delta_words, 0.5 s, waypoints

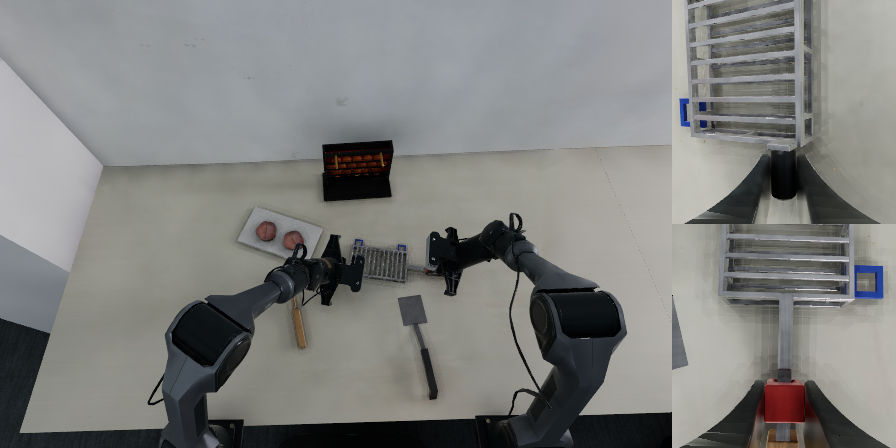R 216 885 338, -42 90 8, 15 -1 99, 20. L -5 889 341, 34 86 37, -15 44 -89, 12. Camera 915, -2 89 46, 100 2 0

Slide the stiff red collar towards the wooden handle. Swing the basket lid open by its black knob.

R right 1 down 1 tipright 1 close 20 L right 4 up 56 away 29 tipaway 0 close 12
